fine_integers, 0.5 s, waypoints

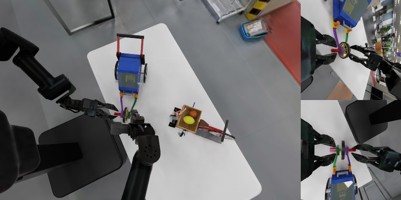R 403 -15 53, -8 50 -86, 48 78 40, 29. L 325 39 51, 70 -44 -56, -53 -85 -1, 24. Camera 449 -166 899, 10 22 -97, 91 -42 0
40307,-1453,5273,-6731,-27692,-7089,2879,32461,3862,5106,24713,-7148,13118,2424

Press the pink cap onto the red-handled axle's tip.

41646,-4152,10315,-6722,-27703,-7095,3560,26978,7234,11654,24707,-7144,13122,3018
